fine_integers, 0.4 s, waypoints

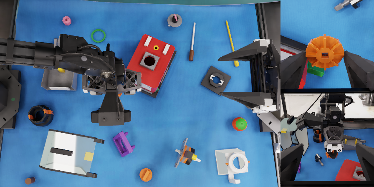R 2 -181 292, 1 100 -1, 100 -1 3, 68. L 18 72 95, 0 3 -100, -5 100 3, 47. Camera -153 3 790, 22 -1 -97, 1 -100 1
164,-18064,29247,-12124,-12352,-12266,6820,1784,7164,9540,718,-31386,-433,4698

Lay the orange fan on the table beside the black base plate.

163,-18059,29270,-12118,-12339,-12267,6820,-2440,-328,5545,481,-31346,-86,336
